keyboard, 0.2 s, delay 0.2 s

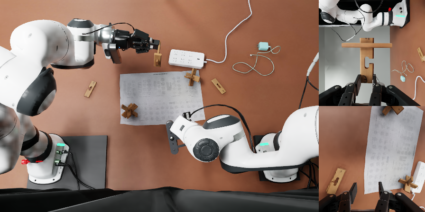R 126 944 243, -3 90 43, -20 -43 88, 48. L -3 791 540, 99 0 -16, 0 100 1, 27. Camera 1102, 1 94 33, 100 -1 0

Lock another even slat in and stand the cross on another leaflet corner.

R> d18 f14 s12 k6 e5 j3 L> x27
